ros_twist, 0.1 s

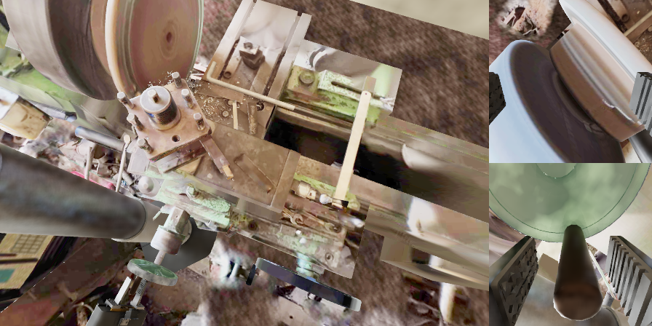R 64 -257 -12, 73 68 0, 39 -41 -82, 44. L 472 399 487, 2 1 -100, 2 -100 -1, 80. Camera 381 -296 771, 13 28 -95, 90 -43 0

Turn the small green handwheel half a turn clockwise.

right_twist: {linear: {x: 0.000, y: 0.000, z: 0.000}, angular: {x: 0.00, y: 0.00, z: 0.00}}
right_gripper: {position: 0.044}
left_twist: {linear: {x: 0.000, y: 0.000, z: 0.000}, angular: {x: 0.00, y: 0.00, z: 0.00}}
left_gripper: {position: 0.080}
